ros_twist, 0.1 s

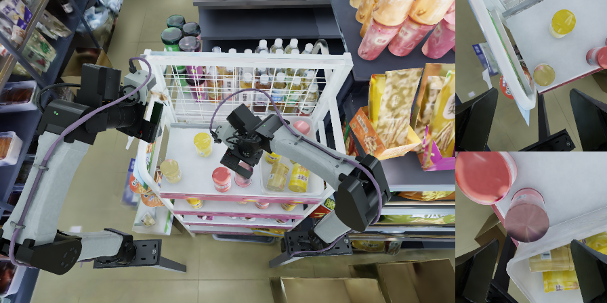R 249 -91 136, 17 29 -94, 88 -47 1, 87. L 295 192 319, 58 -30 -75, -49 -87 -4, 86. Camera -101 -22 896, 46 -1 -89, -5 -100 -1

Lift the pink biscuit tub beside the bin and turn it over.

right_twist: {linear: {x: -0.005, y: -0.002, z: -0.004}, angular: {x: -0.02, y: -0.03, z: -0.01}}
right_gripper: {position: 0.087}
left_twist: {linear: {x: 0.000, y: 0.000, z: 0.000}, angular: {x: 0.00, y: 0.00, z: 0.00}}
left_gripper: {position: 0.087}
